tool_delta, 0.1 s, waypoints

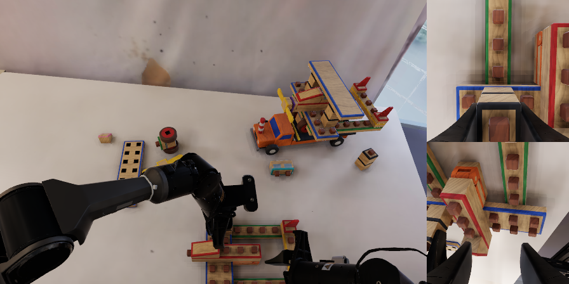R 116 606 132, -56 80 24, -14 20 -97, 39. L 28 648 263, 25 97 1, 2 1 -100, 31. Camera 733, 0 79 61, 100 0 0

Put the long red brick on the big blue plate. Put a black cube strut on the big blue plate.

R501500500500500501499 L482506523492493499469
